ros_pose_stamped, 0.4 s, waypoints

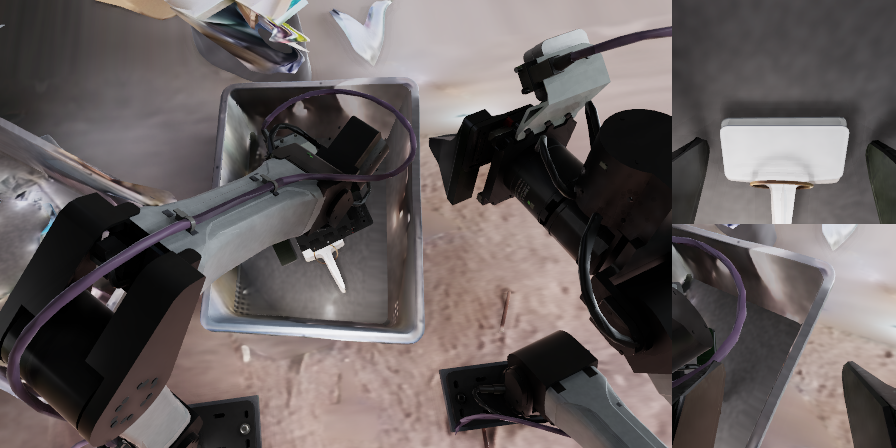R 252 -146 284, 92 31 -26, 30 -95 -8, 63. L 250 16 39, 33 8 -94, 32 -95 3, 84. Camera -5 24 720, 37 -5 -93, -13 -99 0
right_pose: {position: {x: 0.2522, y: -0.1457, z: 0.2837}, orientation: {x: -0.788, y: -0.096, z: -0.596, w: 0.121}}
right_gripper: {position: 0.0635}
left_pose: {position: {x: 0.2497, y: 0.0162, z: 0.0395}, orientation: {x: -0.971, y: -0.162, z: -0.174, w: 0.014}}
left_gripper: {position: 0.0843}

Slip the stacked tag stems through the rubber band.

right_gripper: {position: 0.0642}
left_pose: {position: {x: 0.2511, y: 0.0148, z: 0.0591}, orientation: {x: -0.969, y: -0.165, z: -0.181, w: 0.013}}
left_gripper: {position: 0.0847}
